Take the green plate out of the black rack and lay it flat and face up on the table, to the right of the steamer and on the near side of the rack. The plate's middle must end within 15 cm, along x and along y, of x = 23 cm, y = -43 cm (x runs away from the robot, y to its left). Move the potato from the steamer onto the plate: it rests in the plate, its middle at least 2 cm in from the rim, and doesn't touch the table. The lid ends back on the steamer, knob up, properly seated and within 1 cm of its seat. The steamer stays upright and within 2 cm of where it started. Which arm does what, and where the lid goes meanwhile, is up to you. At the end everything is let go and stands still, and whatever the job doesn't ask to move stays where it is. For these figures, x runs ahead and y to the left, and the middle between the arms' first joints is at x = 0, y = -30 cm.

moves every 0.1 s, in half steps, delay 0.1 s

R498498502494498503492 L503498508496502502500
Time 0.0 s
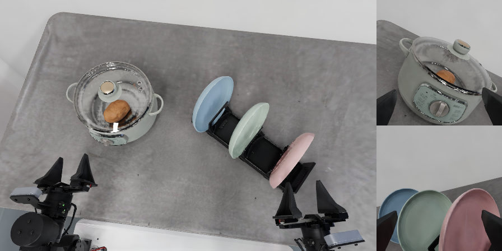C572 R567647265492501600594533507088 L425660283508518598590456500088

R495494505489496505492 L506494515493504505500
R487486510479492512488 L514482533485508512500
R484482514472490517492 L519472546480514516500
R474482521462486522490 L523468562473518523494
R469482524457484525493 L528470569467520526494
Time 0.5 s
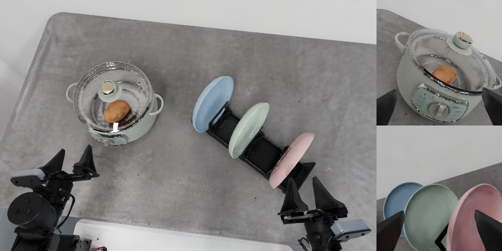C572 R566645268487516598591541505072 L427658290512533594593463502087

R460490537453486526492 L530474571465520528495
R451496548453488526495 L528478569463520528500
R443506563451492526492 L524480568461520529500
R440508571453494526494 L524482566459520527500
R437510578453496526492 L526484563457520529495
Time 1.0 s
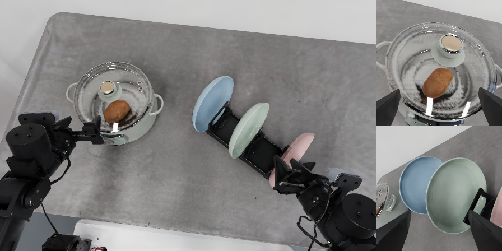C572 R554643280470548582581559495059 L434650308516562577598482494082

R437510578452496524495 L525486561457520529495
R440508569456494523500 L520490552461518527500
R443510561458494521500 L515494543464516522500
R456506541470496516500 L511500527474512517500
R471506526479498512500 L508504515481508512500
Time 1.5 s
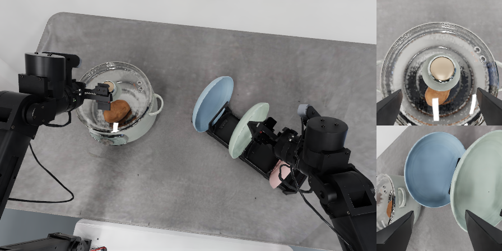C572 R539646299456569558570567474053 L440644325511584553599498483077

R485504510489498507500 L504506504489506507500
R492502503494498503500 L502506500492502503500
L500506498
L500506500
L502506502
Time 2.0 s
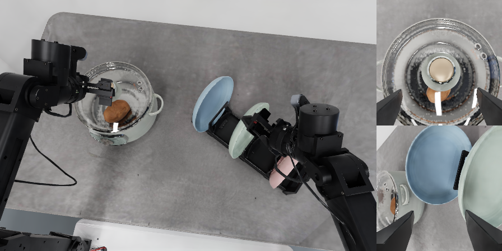C572 R537646300454570555568567471053 L440644325510587549598499482077

L502506502
L500504500
hold
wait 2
R500506504 L503508506500502502494
R501514508 L503516510500502500494
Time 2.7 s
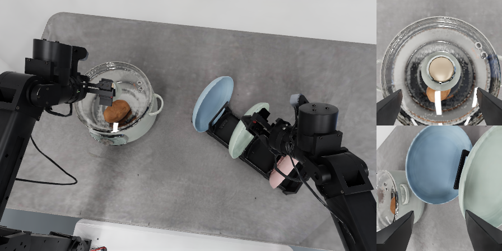C572 R537647300454570554568567471053 L440645325509587548598500481076

R502526516500500500489 L506534519502502500494
R502536520502500500489 L509548525
R503544524502500500486 L510556533
R501546526502498500491 L512558535
R501540524502498500495 L510548531
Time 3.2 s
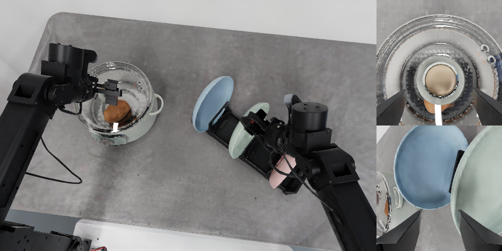C572 R537656304454571553568567470035 L442656331510588547598500480069

R500532518 L507538525
R501520512 L504524518
R501514508 L503516512
R503506506504500500466 L501508506500500500460
R502504504502500500466 L500506504500500500460
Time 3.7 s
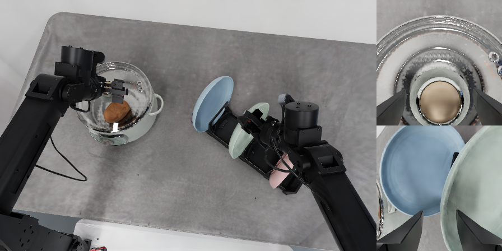C572 R536660306453570553568567471019 L443662334510587548598500480054

R502502502502500500481 L500504502500500500460
L500502502500500500460
L500504502500500500460
L500504502500500500460
R502494502 L500498500
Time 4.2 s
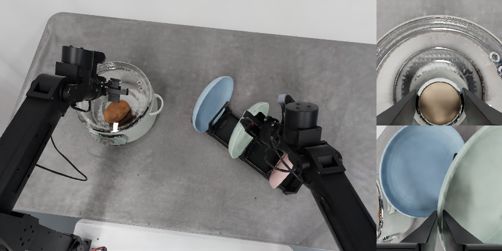C572 R536660307453570554568568472004 L443662334510587548598500480046

R500486502 L500494500
R498468502 L500486500
R498454504 L500478500
R498444504 L500466500
R498438504 L500456500
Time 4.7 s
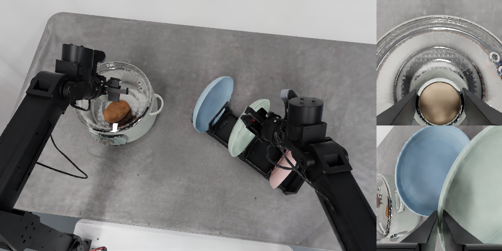C572 R535652308452569554568569473004 L443661334509589545598500480046

R500442504 L500452502
R502450504 L501450508508500499490
R502468502496504496497 L501456510510500499490
R500478500 L501464510510500499490
R498490500 L503470508508500499490
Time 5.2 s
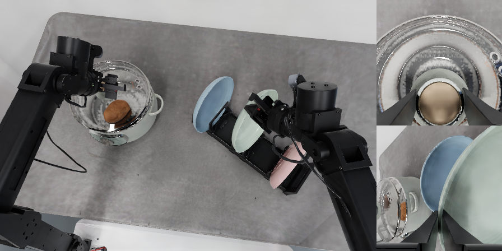C572 R535641308453570554568567471003 L443656333509589544598500480046

R500494502 L503472510510500499490
L503474510510500497490
R500496502 L501476512510500497490
R500496502 L501476512510500497490
R500496502 L503476510510500497490
R500496502 L503478510510500497490
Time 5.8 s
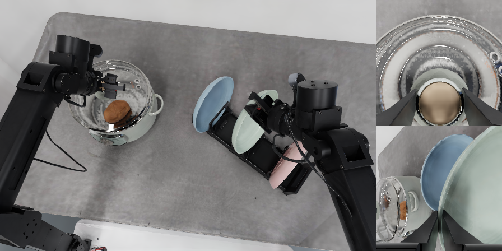C572 R535641308454571553568567470003 L443655333509589544598500480046

R498496502 L503482508508500499490
R500496502 L502488504
L500494502
hold
hold
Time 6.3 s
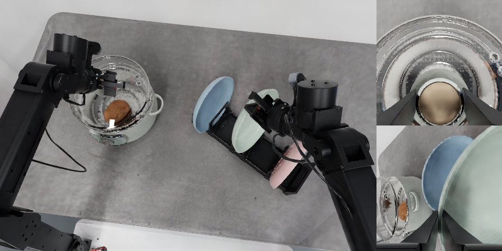C572 R535640309454570554568567471003 L443653334509588547598500480046

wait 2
R493502493501496494497 L489500491500496500490
R486506484499492490497 L478500484500492500490
R474512463498484480497 L452504465498482500490
R466518448495478470497 L432510454498474500490
R456522435493472460497 L412512438498466500490
R453526427493470457497 L399510431498462502490
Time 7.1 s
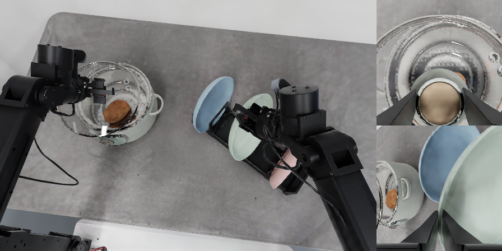C572 R528643302458577547580556479003 L434652327505587549600499491046

R455532425493470455497 L395510428498460502490
R459536424490470453497 L395512426498458502490
R459550428490470451497 L397514425498460500490
R461562428492470451497 L396512423498460500490
R464576430492470451497 L398514423498460500490
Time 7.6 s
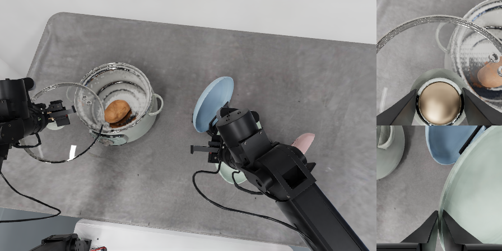C572 R515650284476591534597525501003 L409653309488587548597500525046

R466586431492470451497 L400516423496462500490
R468592433492472451497 L416530433496468498490
R468590435494472450497 L429544442496474498490
R470588435494470450497 L451566459496486498490
R470586435494470450497 L465578472498492500490
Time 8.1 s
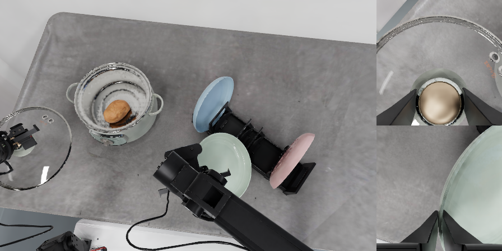C572 R502670268502597526596491528003 L387659292475587542586500551046

R472586435496470450497 L476590485
R471584437496470450497 L481596490
R476578446497474454497 L483594494
R485574453499478458497 L483594494
R498564468500486468497 L485584496
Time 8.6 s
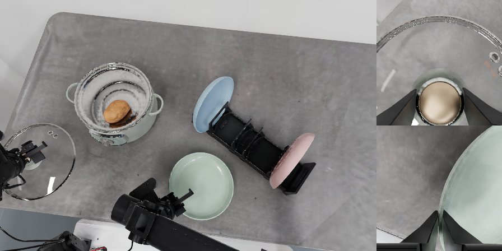C572 R490693251529593525576462554003 L382683287474588541584500553046

R506554481501490476497 L487574495
R512538497504496483497 L492552499
R514530502505498489497 L496538500
R516516502505500491497 L500524500
R518510502503500492497 L502518498
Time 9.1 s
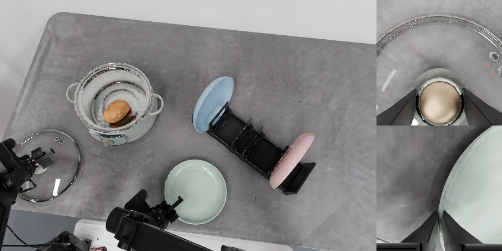C572 R488703249534591526571458557003 L380694287473587542585500553046

R518506502503500490497 L502514496
R516504500503500492497 L502512496
R516504500501500492519 L504510496498502498531
R516504500501500492519 L504510496498502498531
R518504500501500492513 L505512493498500496525
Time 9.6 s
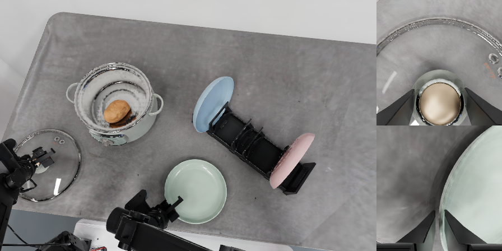C572 R488703249533590527571457557014 L379693288472586544585500553060

R520504498501500490500 L510522483491500493506
R516502498499500492500 L512522482491500495500
R510500499 L508516485494500497500
R506500499 L505508491
L502504496
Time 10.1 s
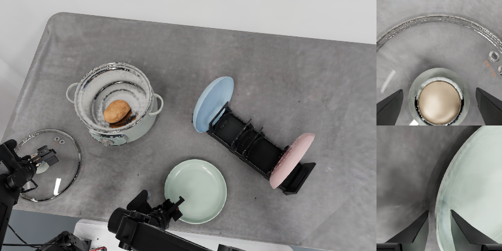C572 R490704249537589527569455557021 L380695287474587542585500553075

hold
hold
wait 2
R498492498 L500488500
R493486495 L500478500
R489468491 L504454502500502500500
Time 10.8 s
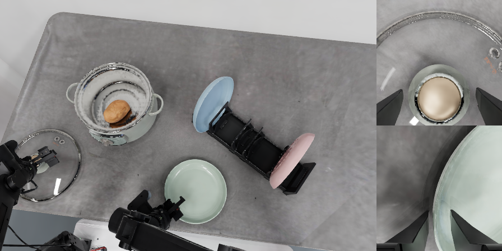C572 R490703249538589527568454557021 L381694286474587542585500553075

R484456488502502502500 L506436501
R503442490507504505511 L526426513494512499500
R521432493509506509511 L545426521490522497500
R553426506518510514513 L570430534484534498500
R576430513522514520509 L588436544479540496500
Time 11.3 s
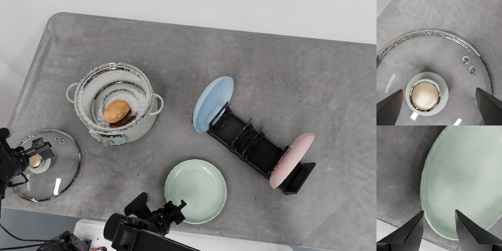C572 R494690247535589531572454551035 L388676292480589541591502540075

R591432522527518525512 L592448550477544497500
R596434529530518529509 L588454546478546499500
R598434529532518529512 L581466543478548501500
R596432529532518529509 L575474540478548501500
R598432529532518529512 L569488536478548501500
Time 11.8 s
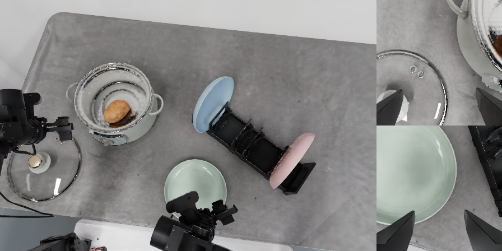C572 R518675252525586544585459533053 L407666304494595532600504506075

R600432529532518529509 L566494535480550498500
R600432527531516527513 L566496533480550498500
R600430527531516525509 L566494533480552498500
R602430528531514525512 L566496533480550498500
R602430528533514524508 L564500531478550499500
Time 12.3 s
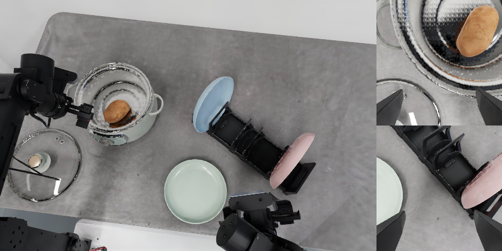C572 R547657258516576563597475506075 L424664316505599516592502462075

R598430527533512524512 L560516527482542500500
R594430527531510527509 L557530522484534500500
R579434525529506523505 L546542519488520499500
R565438525528500519500 L538550516494510497500
R541450521522496514500 L525542511
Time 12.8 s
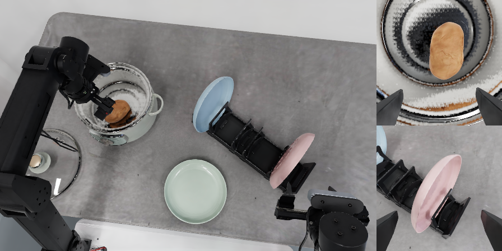C572 R573644263515565575599494485087 L436671322506600504581497441075

R520456518519492510500 L519532510
R502468514515490504500 L513518505
R493476509512492501500 L508510501
R491478507510494501500 L504506500
R493480507510494501500 L504506498
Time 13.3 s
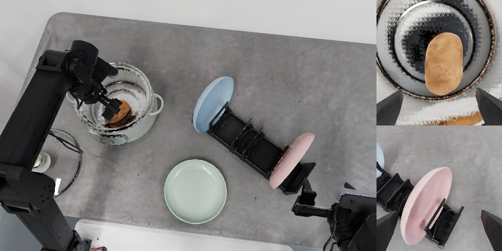C572 R577641264512562577599499485087 L438674324507600505580497440075

R493480507510494501500 L504506498
R493480507510494501500 L504506498
R496484504508496499500 L504504498
R498490502
R498494502
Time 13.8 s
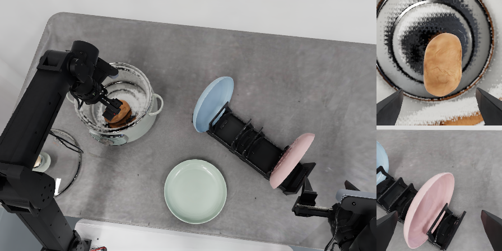C572 R576639265510559580599499488087 L438675324508600504581496441075

hold
hold
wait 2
L504506504498502502500
L509514507498502504500
L511522511501500506500
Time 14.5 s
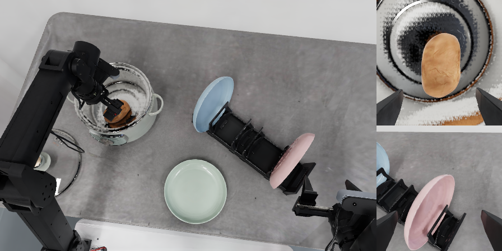C572 R576639265510558581599499488087 L440677323507600502580495440075

L512528515503500508500
L512538517503500508500
L512546517503500508500
L506540513
L499532510
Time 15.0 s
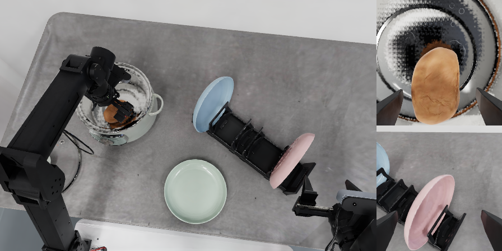C572 R576639265510558581599499488087 L443686325503600502580499440075

L495520509
L495514507
L497506506502500502460
L497502506502500502460
L495500507502500502460
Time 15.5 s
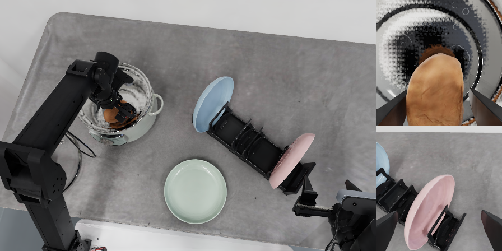C572 R576639265510558581599499488087 L443689326503600502580499440051

L497498506502500502460
L497498506502500502460
L497498506502500502460
L496488504
L496478504
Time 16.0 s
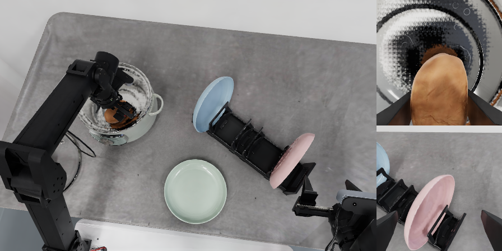C572 R576639265510558581599499488087 L443689326502600502580500440050

L498456500504500500490
L498440498
L498416496506500499490
L498404496508500497490
L497412494506500497490
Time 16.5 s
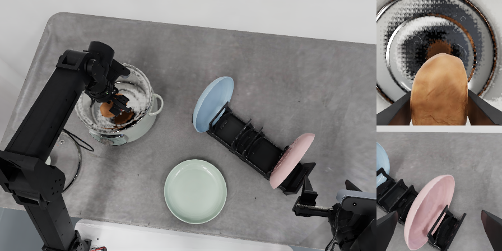C572 R576639265510558581599499488087 L443677327503600506580502440050

L499424492504500500490
L501448490
L501466492
L499486492
L499494494
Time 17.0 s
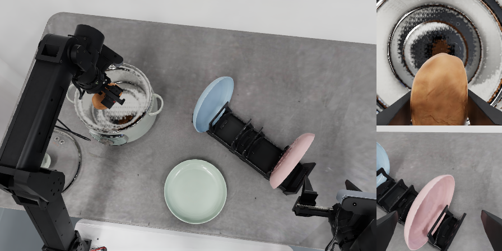C572 R576639265510558581599499488087 L443663327503599510580503440050

L500496498
hold
hold
hold
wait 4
L511498487
